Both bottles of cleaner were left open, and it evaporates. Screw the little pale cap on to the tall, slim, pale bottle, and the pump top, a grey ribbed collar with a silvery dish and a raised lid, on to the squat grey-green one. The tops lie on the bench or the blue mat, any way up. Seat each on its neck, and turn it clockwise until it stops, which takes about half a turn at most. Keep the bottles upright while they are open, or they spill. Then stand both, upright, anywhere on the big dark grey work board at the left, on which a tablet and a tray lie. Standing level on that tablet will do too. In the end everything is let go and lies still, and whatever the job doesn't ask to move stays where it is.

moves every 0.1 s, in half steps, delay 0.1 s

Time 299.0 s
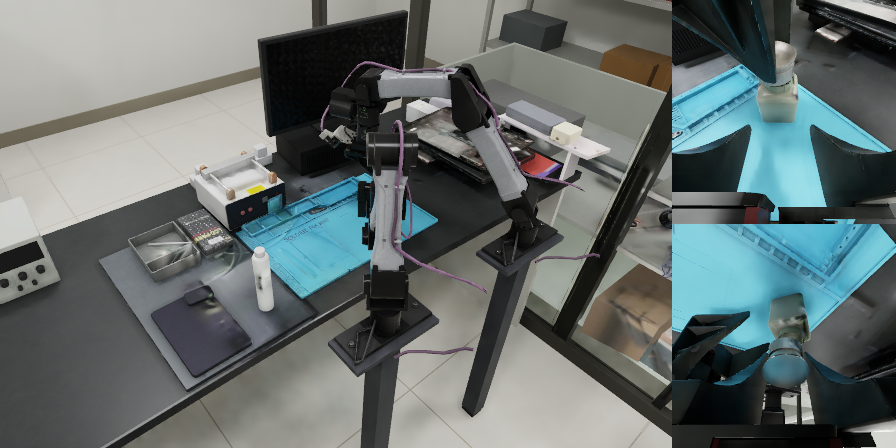C538 R528687543499600498531502595043 L529698534510513599599498490073

R509508521 L501514530502502501500
R506512517 L503522544
R501514509 L502526552504502500500
R498516506 L501520556506502500500
R497518503 L501514543
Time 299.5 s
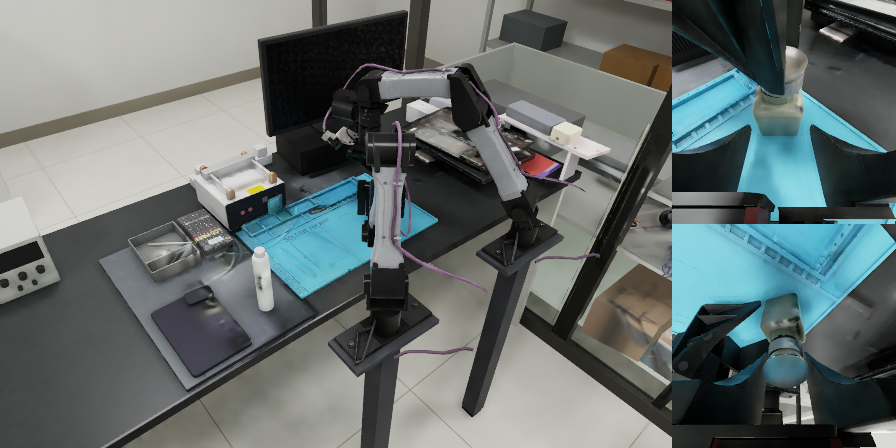C538 R529690544499600498531502595043 L529703543510512599599498490073

R496518500 L501508530
R497514501 L501502513
R497504501 L500506504
R497504501 L501508498
R497504501 L501506498
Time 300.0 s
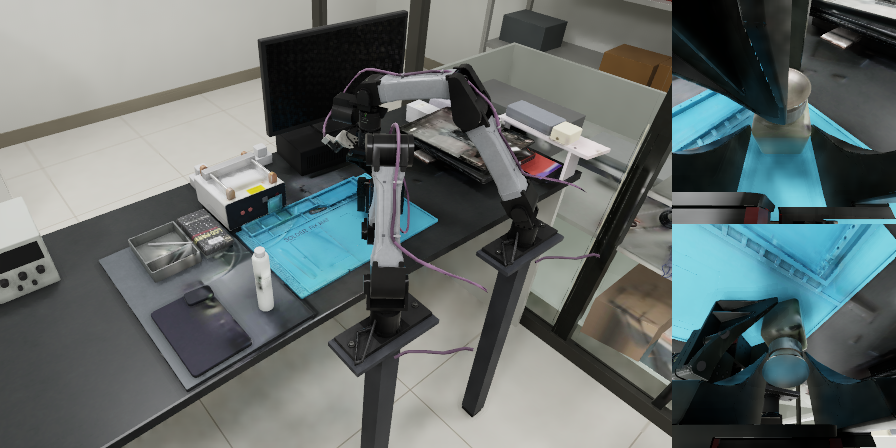C538 R529692544499600498531502595043 L529703546510510599599499490073

R497504501 L501506498
R497504501 L500504500
R497504501 L500504500
R497504501
hold
hold
